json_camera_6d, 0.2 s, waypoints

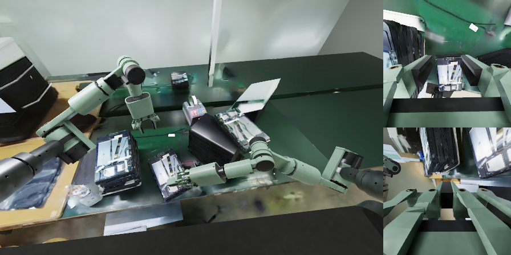R -75 208 583, -88 30 37, 47 59 66, 0. L -215 7 768, 1 66 75, 89 -35 30, 51. Base. Head -6 48. Camera 810, 0 -67 -75
{"right": {"position": [-0.075, 0.208, 0.583], "rotation": [0.018, -0.753, 0.658, 0.474, 0.586, 0.657], "gripper": 0.000}, "left": {"position": [-0.215, 0.007, 0.768], "rotation": [-0.465, -0.660, 0.590, 0.885, -0.355, 0.301], "gripper": 0.051}, "base": [0.000, 0.000, 0.000], "head": [-0.104, 0.835]}

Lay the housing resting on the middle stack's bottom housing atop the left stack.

{"right": {"position": [-0.057, 0.237, 0.616], "rotation": [-0.003, -0.755, 0.655, 0.481, 0.573, 0.663], "gripper": 0.000}, "left": {"position": [-0.207, 0.035, 0.797], "rotation": [-0.484, -0.654, 0.581, 0.875, -0.369, 0.314], "gripper": 0.051}, "base": [0.000, 0.000, -0.001], "head": [-0.105, 0.834]}
